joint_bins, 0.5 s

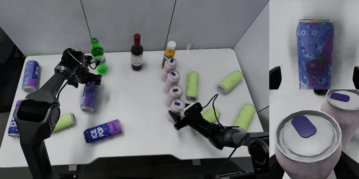R joints 9 94 -14 -35 -47 9, 295 -176 99, 70 52 -49, 59 -81 -1, 57. L joints -12 120 -96 0 67 -7, 425 225 98, 2 0 -100, -7 -100 0, 96. Camera -3 11 870, 46 -1 -89, -2 -100 0

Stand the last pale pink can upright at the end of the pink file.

127 135 128 129 125 124 118 128 128 128 128 128 128 247
